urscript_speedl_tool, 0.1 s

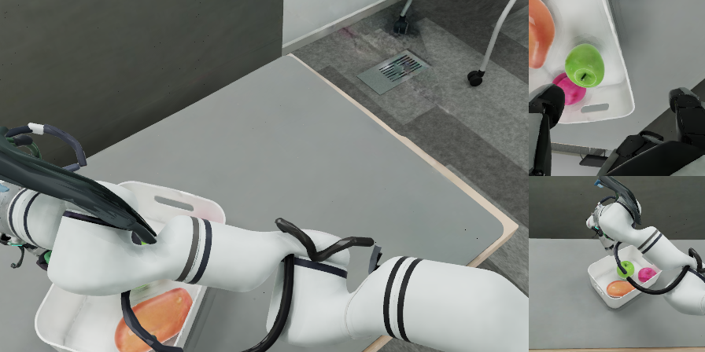R -284 595 358, 21 92 34, -86 1 51, 97, tips 34 6 154, 33 133 162, 8 64 88, -10 70 89, -30 71 85. Camera 766, 0 79 61, 100 0 0

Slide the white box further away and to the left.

halt
